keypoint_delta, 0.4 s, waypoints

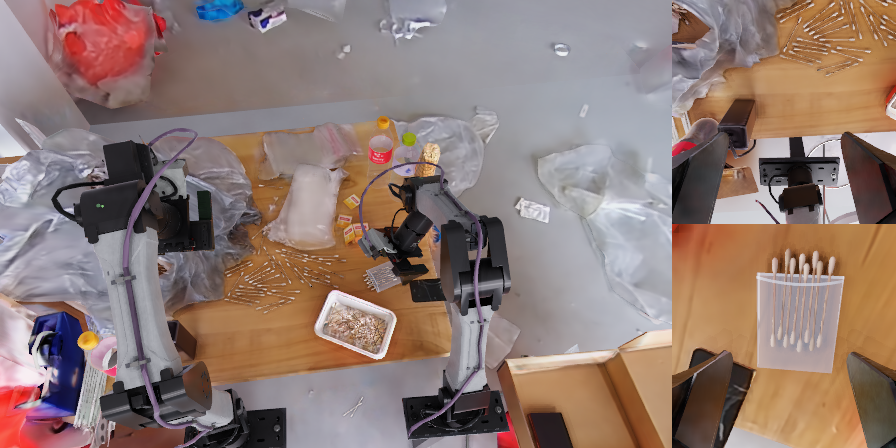R 127 914 471, -45 84 -30, -44 8 89, 87. L -288 648 382, -2 89 46, 100 -1 7, 87. Camera 953, -2 84 55, 100 2 0

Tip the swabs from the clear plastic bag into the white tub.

R501483496495513518503499522
